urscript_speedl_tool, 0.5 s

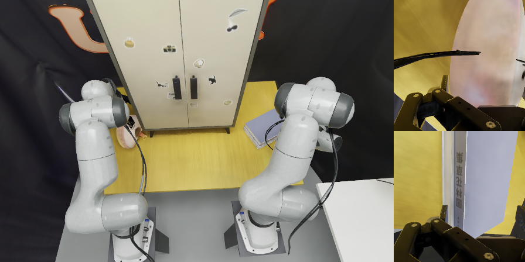R 498 1168 628, -32 77 56, -38 -64 66, 87. L -440 1217 713, 10 98 -20, 88 -18 -43, 88. Camera 1313, -1 87 49, 100 1 0

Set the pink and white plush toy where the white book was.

speedl(in_tool([0.000, 0.000, 0.000, 0.00, 0.00, 0.00]), a=5) # right
rq_move(1) # right
speedl(in_tool([0.000, 0.001, -0.125, 0.00, 0.00, 0.00]), a=5) # left
rq_move(1) # left
